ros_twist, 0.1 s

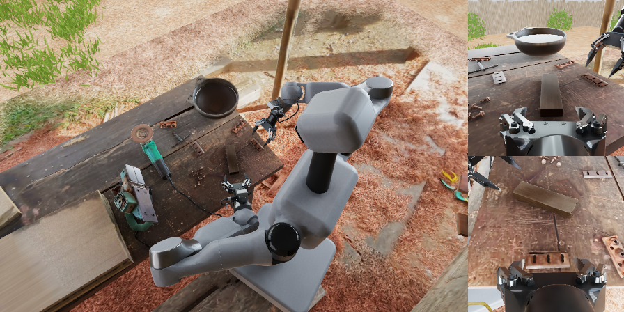R 348 -269 32, 19 53 -83, 94 -34 0, 88. L 336 -39 41, 62 -67 -40, -74 -68 0, 87. Camera 2 469 1228, 28 -43 -86, -83 -56 1

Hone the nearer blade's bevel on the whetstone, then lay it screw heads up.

right_twist: {linear: {x: 0.002, y: -0.002, z: -0.017}, angular: {x: 0.00, y: 0.00, z: 0.00}}
right_gripper: {position: 0.088}
left_twist: {linear: {x: 0.015, y: -0.014, z: -0.024}, angular: {x: 0.00, y: 0.00, z: 0.00}}
left_gripper: {position: 0.088}
